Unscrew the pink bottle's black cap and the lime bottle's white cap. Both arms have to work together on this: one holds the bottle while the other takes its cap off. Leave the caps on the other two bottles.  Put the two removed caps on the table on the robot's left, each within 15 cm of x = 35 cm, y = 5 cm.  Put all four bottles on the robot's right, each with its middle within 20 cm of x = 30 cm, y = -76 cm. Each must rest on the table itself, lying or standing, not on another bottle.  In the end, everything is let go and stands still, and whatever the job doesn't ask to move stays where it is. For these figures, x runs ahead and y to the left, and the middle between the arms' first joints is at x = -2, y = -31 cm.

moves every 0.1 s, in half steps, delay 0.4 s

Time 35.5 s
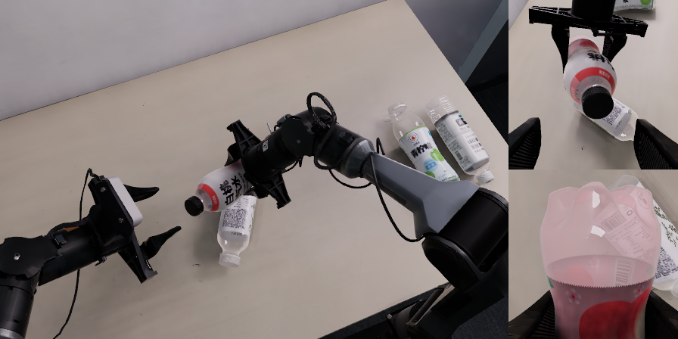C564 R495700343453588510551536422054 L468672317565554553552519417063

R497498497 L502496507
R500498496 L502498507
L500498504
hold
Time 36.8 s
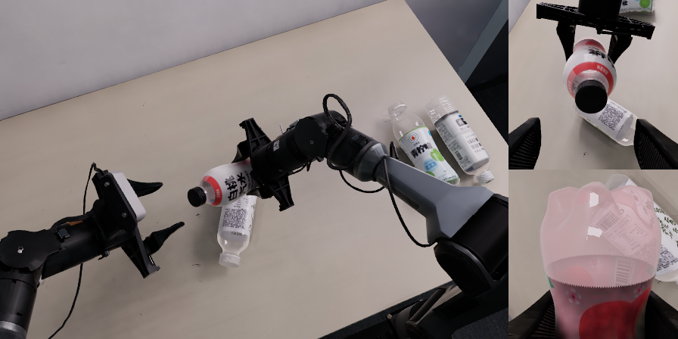C564 R496699342450586511542535417054 L470672319566554553551520416061

L531524526
L517512517
L507504509
hold
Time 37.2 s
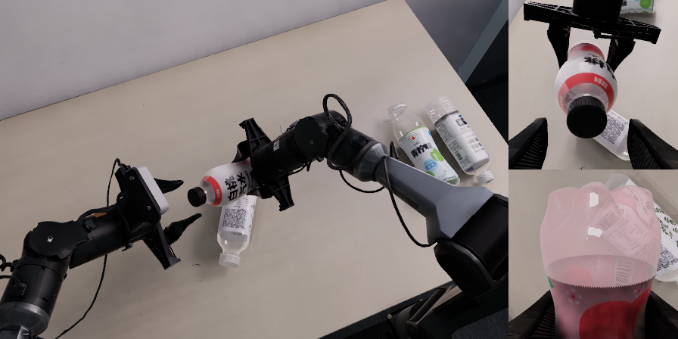C564 R496699342450586511542535417054 L477678324566554552551519416054

hold
hold
hold
hold
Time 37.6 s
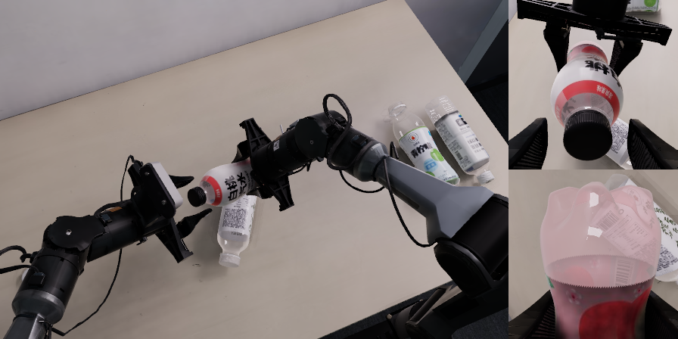C564 R496699342450586511542535417054 L479680326565554553551520416054

L500500500500500500460
L500498500500500500460
L500498500500500500461
L498500499500500500471
L498500499500500500471
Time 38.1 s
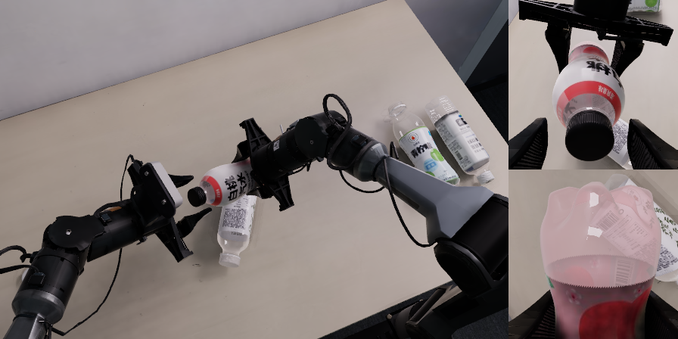C564 R496699342450586511542535417054 L479680327565554553551520417039

L498500499500500500471
L498500499482486485490
L500500500462472469490
L500500500435450446490
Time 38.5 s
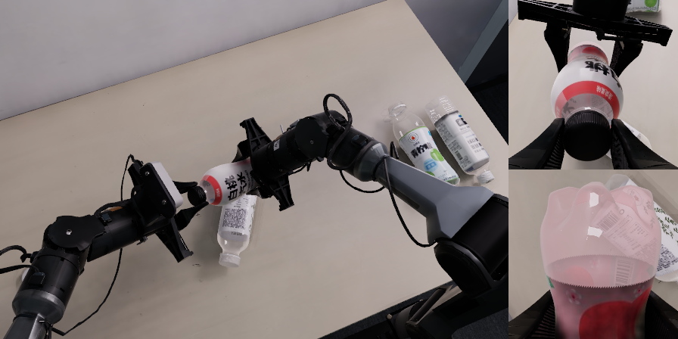C564 R496699343449586511542535416054 L480680327565554553551520416030

L501500498415434430490
L501500498403424422490
L498500499400422418490
L498500499400422418490
L499500497400424418490
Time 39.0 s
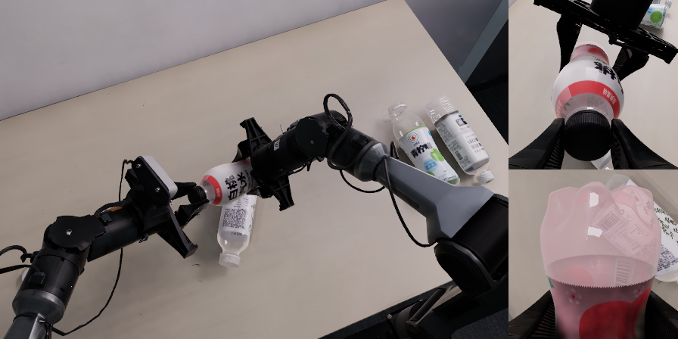C564 R497699343449586511542535416053 L479680327566554553566493425030

L497498497402424419490
L494494493402424419490
L494494493401424421490
L496496494401424421490
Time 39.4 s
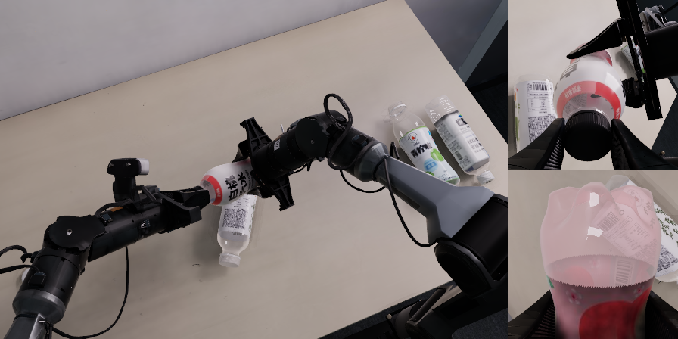C564 R497699343449586511542535416053 L479680328566553553571433480030

R497500497 L498496495405426422490
L498498495408430425490
L492492488442454451490
L487488484469478476490
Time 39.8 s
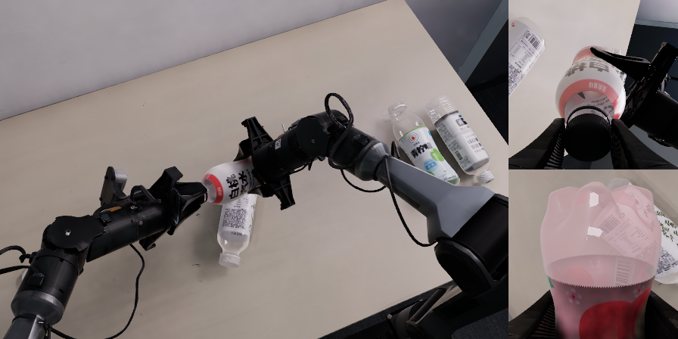C564 R497699343450586511542535416053 L478680328566553553528417548030

L479482477491494495490
L474480473
L480486478
L489498483
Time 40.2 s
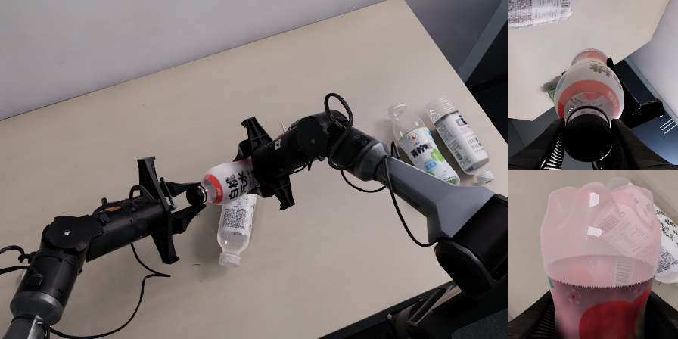C564 R497699343450586511541535416053 L477680327566553554477446581030

L497506486
L499506487
L498506489
L498506489
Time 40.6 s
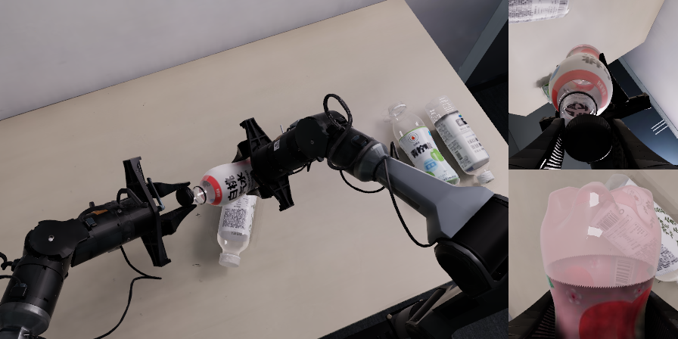C564 R496699342449586511542535416053 L474676325565552555475446580030

L500506489
L500506494
L500504496
hold
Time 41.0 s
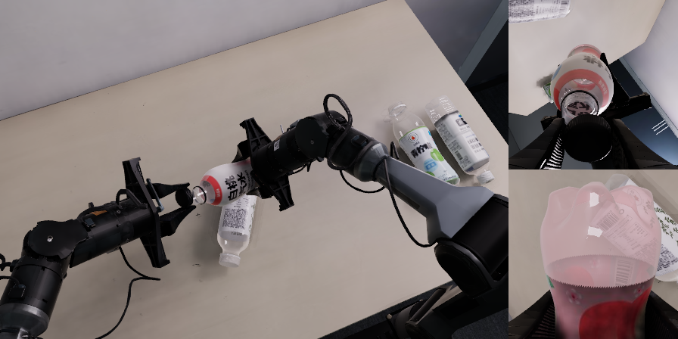C564 R496699342449586511542535416053 L473676325566552555475447581030

hold
hold
hold
R527502512512486492490 L475514497502504511490
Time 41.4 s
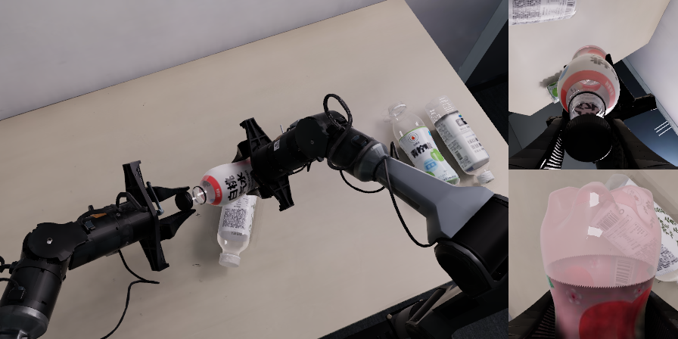C564 R496699342449586511542535416053 L473677324566553554476447581030

R553504524521474484490 L451528495504508525490
R598508541535454470490 L414550490502518546490
R631512550542440460490 L390568487501524560490
R652514556543428452490 L371576486498532570490
R659514559541422447490 L362580487494536573490
R661514560533418444490 L360582487488542572490
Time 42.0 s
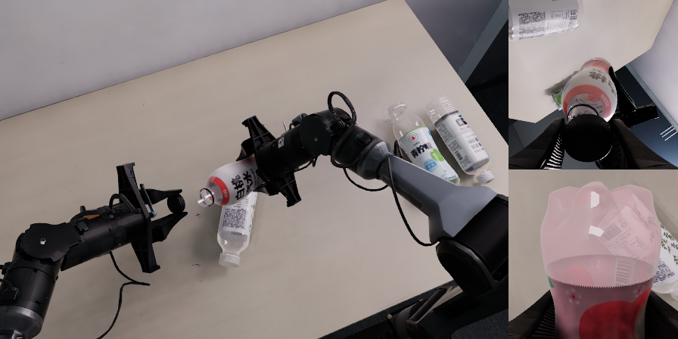C564 R501699345452587513551539423053 L468680323563558553481446582030

R661514560528416442490 L358582486482546572490
R661510562520416441490 L358582486474550569490
R660514563513416441490 L356582485469552567490
R651536558504420444490 L364590486465550560490
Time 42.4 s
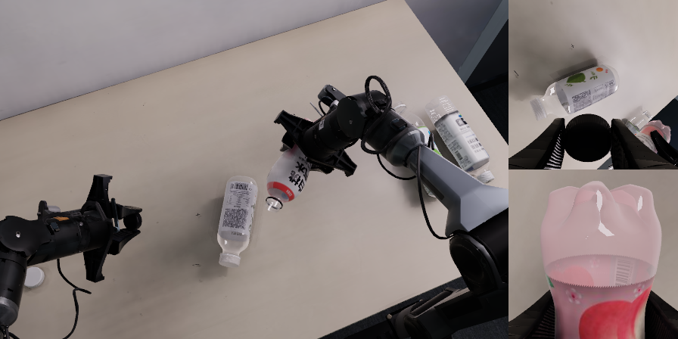C564 R528702357471594519588534466053 L444693319542582539521449583030

R642556555498424448490 L371596486463550554490
R599588537494446464490 L405606491471538538490
R561610525496466477490 L436612495478528524490
R526614516500486489490 L467606503489514513490
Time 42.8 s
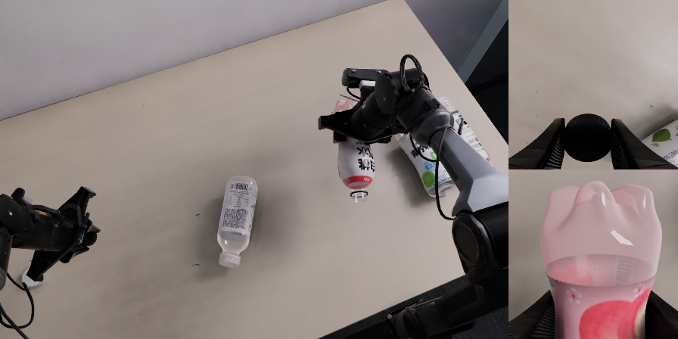C564 R551703367489597520599509508053 L424705316520596518554473580030

R510610508501494496490 L485602507496508505490
R504582506 L493578508
R504560506 L497560509
R504534506 L497534509
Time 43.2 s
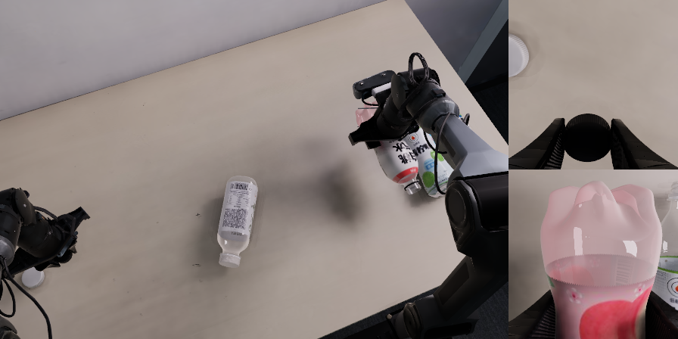C564 R566717372503599515593492537053 L410723313503600498572499569030

R505518504 L497520508
R504510501 L498510506
R504506500 L498508506
R505508498 L499510504
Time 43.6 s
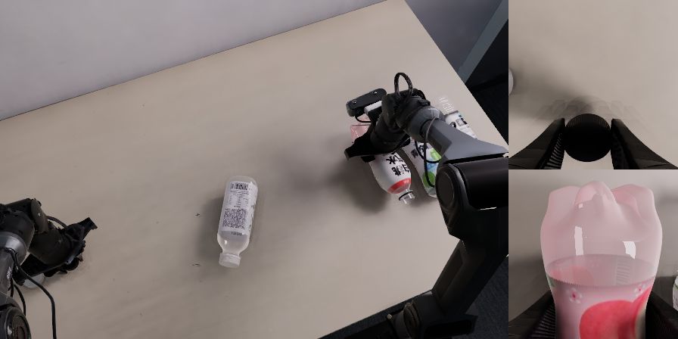C564 R567730373503599516591491539053 L409735313502600496573501568030

R504506500 L499510504
R503504499 L499508504
L499504502
hold
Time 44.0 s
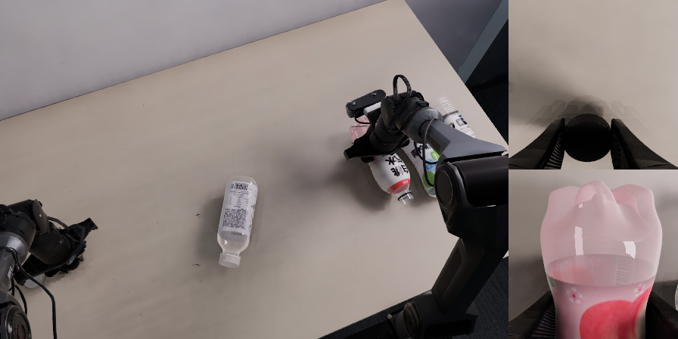C564 R567731373503599516592491539053 L409735313502600497573501568030

hold
hold
R500500500500500500522 L500500500500500500526
R500500500500500500522 L500500500500500500526
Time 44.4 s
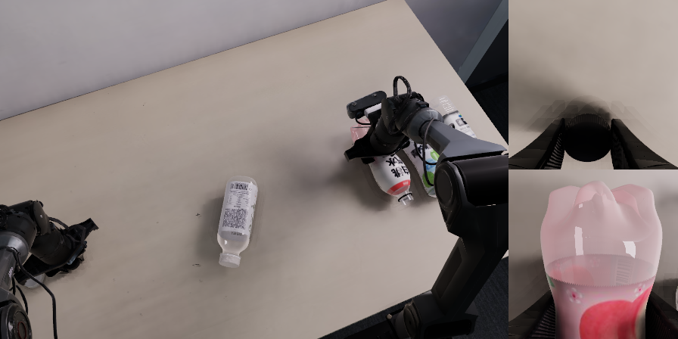C564 R567732373503599516592491538053 L409736314502600497574501568030

R500500500500500500518 L500500500500500500521
hold
hold
hold
hold
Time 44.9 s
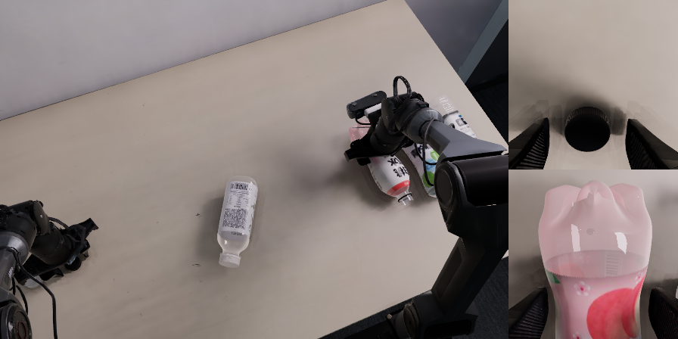C564 R567732373503599516592491538073 L409736314502600497574501568053

R500472500 L500478500
R502442501 L500454500
R491398495500502500500 L498418493504502501500
R481362489499504502500 L494386487508506503500
R443370464498512506500 L486378458518514509500
R407390440496518511500 L479382435525522513500
R375434417495524513500 L476412416530526517500
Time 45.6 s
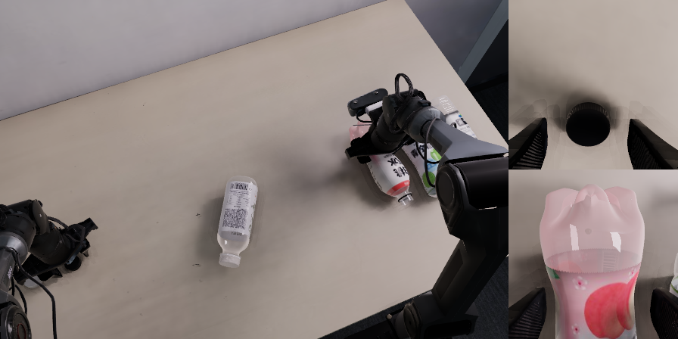C564 R568725373504599517592490538074 L409732313502600497574500567054

R362462411495526513500 L475436412533526521500
R359480407495528513500 L477458434530520522500
R361488402495528513500 L482470455527516520500
R364490401495528513500 L489480479517508513500
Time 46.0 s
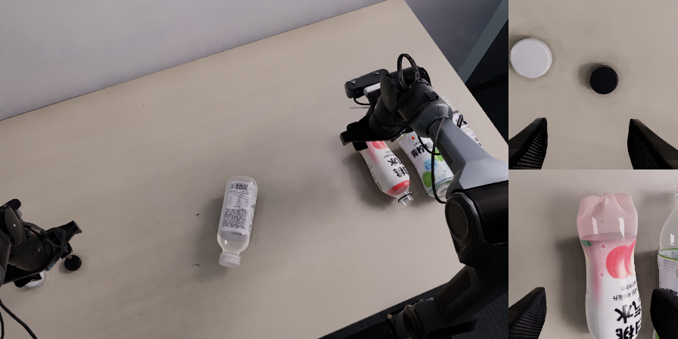C564 R559709368503599516594492532074 L407715306498600507579497561054

R366490401495526513500 L494486493511504506500
R366490401495528513500 L496490500506502502500
R365490403495530513500 L497492503
R371490412495530513500 L499492504
